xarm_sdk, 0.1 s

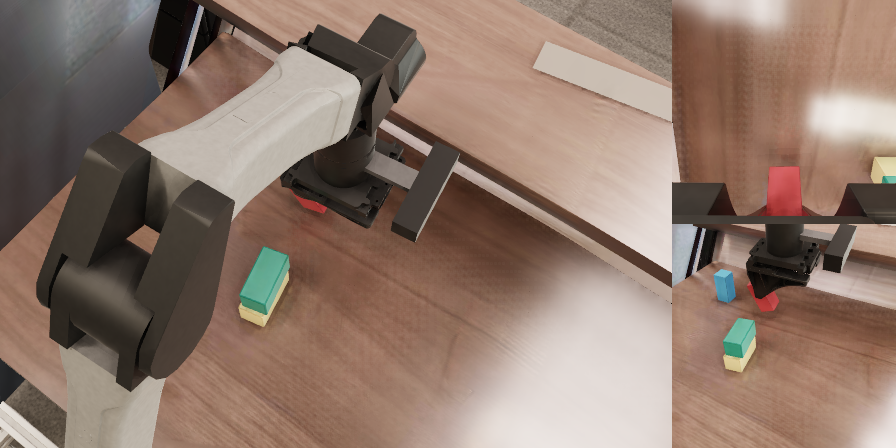R 402 83 63, 10 7 -99, -98 -14 -10, 26. Camera 56 -212 834, 37 27 -89, 59 -80 0
arm.set_servo_cartesian([402.2, 82.8, 62.6, -174.0, 3.2, -81.3])
arm.set_gripper_position(297)

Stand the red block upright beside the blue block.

arm.set_servo_cartesian([418.4, 126.9, 71.4, -175.1, 22.4, -88.3])
arm.set_gripper_position(0)
